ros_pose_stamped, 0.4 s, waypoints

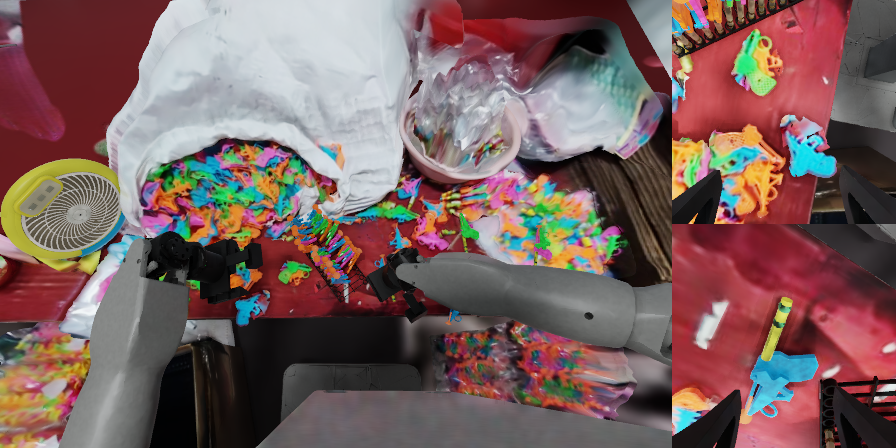R 366 -66 50, 13 6 -99, -49 87 -1, 57. L 345 262 166, 8 -37 -93, -98 -19 0, 72. Base. Head 0 66. Camera 162 61 863, 40 0 -91, 0 -100 0
right_pose: {position: {x: 0.3659, y: -0.0655, z: 0.0496}, orientation: {x: -0.256, y: 0.964, z: 0.014, w: 0.071}}
right_gripper: {position: 0.0570}
left_pose: {position: {x: 0.3452, y: 0.2615, z: 0.1657}, orientation: {x: 0.757, y: -0.625, z: 0.148, w: 0.120}}
left_gripper: {position: 0.0717}
base: {forward: 0.0000, left: 0.0000, turn_left: 0.000}
head: {pan: 0.000, tilt: 1.149}

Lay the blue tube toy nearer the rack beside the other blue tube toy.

right_pose: {position: {x: 0.3724, y: -0.0668, z: 0.0372}, orientation: {x: -0.249, y: 0.966, z: 0.011, w: 0.073}}
right_gripper: {position: 0.0703}
left_pose: {position: {x: 0.3452, y: 0.2615, z: 0.1657}, orientation: {x: 0.757, y: -0.625, z: 0.148, w: 0.119}}
left_gripper: {position: 0.0731}
head: {pan: 0.000, tilt: 1.148}
